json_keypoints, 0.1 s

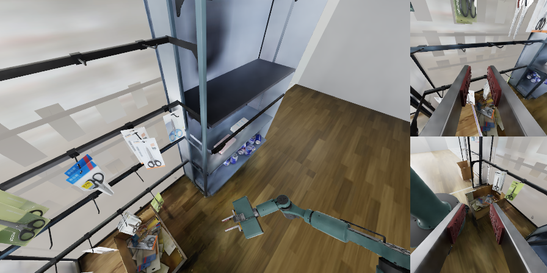R 444 -98 621, -23 85 -48, 96 26 0, 30. L 225 484 735, 91 37 -20, 38 -93 1, 20. Base. Camera 303 0 1383, 68 0 -73, 0 -100 0
{"right": {"points": [471.8, -199.6, 677.9, 419.7, -104.4, 620.8, 468.2, -91.2, 620.7]}, "left": {"points": [116.0, 440.0, 758.4, 232.6, 465.7, 735.2, 217.6, 502.5, 734.7]}, "base": [0.0, 0.0, 0.000]}

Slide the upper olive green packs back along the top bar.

{"right": {"points": [471.9, -199.4, 677.8, 419.8, -104.2, 620.8, 468.0, -91.1, 620.6]}, "left": {"points": [115.2, 437.0, 757.9, 231.4, 463.6, 733.9, 216.1, 500.2, 733.5]}}
